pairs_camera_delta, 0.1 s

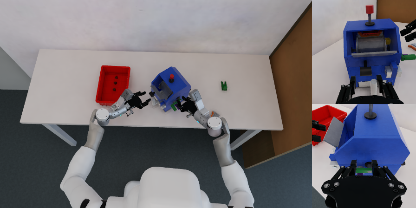R 130 -21 1221, -51 -48 71, 82 -52 23, 29. L -53 -38 1255, 80 -40 45, 56 76 -32, 43. Camera 1267, 1 -40 -92

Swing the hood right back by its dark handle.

R: position x=+0 y=+0 z=+0 grip=+1 | L: position x=+5 y=-4 z=+1 rotation rx=-0.4 ry=-0.2 rz=+0.2 grip=+1
